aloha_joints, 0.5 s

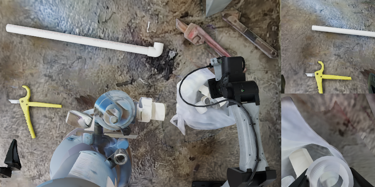R joints 6 129 116 -76 4 -9, 442 -195 91, 3 -8 -100, 27 -96 8, 44. L joints 65 92 95 -60 50 48, 273 511 307, 84 0 -55, 1 -100 2, 98. Camera 497 129 1060, -10 -4 -99, 2 -100 4
[1.141, 1.608, 1.659, -1.051, 0.866, 0.841, 1.00, 0.110, 2.255, 2.031, -1.329, 0.078, -0.163, 0.45]

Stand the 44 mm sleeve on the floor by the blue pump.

[1.141, 1.608, 1.659, -1.051, 0.866, 0.841, 1.00, 0.131, 2.312, 2.315, -1.537, 0.079, -0.143, 0.39]
